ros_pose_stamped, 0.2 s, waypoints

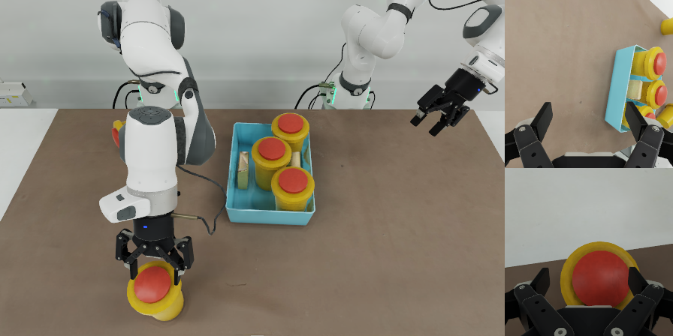R 867 -211 191, 56 -6 -83, -14 -99 -2, 88. L 494 427 246, 32 -50 -81, 12 -82 56, 88. Camera 1077 -23 868, -59 1 -81, 0 100 1
right_pose: {position: {x: 0.8666, y: -0.2111, z: 0.1909}, orientation: {x: 0.953, y: -0.069, z: 0.293, w: 0.011}}
right_gripper: {position: 0.0876}
left_pose: {position: {x: 0.4944, y: 0.4265, z: 0.2456}, orientation: {x: 0.944, y: 0.106, z: 0.137, w: 0.279}}
left_gripper: {position: 0.0876}

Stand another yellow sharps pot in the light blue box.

right_pose: {position: {x: 0.8722, y: -0.2250, z: 0.1983}, orientation: {x: 0.950, y: -0.088, z: 0.298, w: 0.024}}
